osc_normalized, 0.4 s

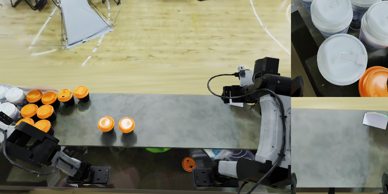R 270 -353 304, 46 0 -89, 1 -100 1, 98. L 165 732 183, 34 60 -73, 86 -50 -1, 97. Camera -134 10 890, 56 3 -83, 2 -100 -2

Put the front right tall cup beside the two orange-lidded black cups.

[0.000, 0.000, 0.000, 0.000, 0.000, 0.000, -1.00, 0.044, 0.086, -0.174, -0.002, -0.004, -0.038, -1.00]
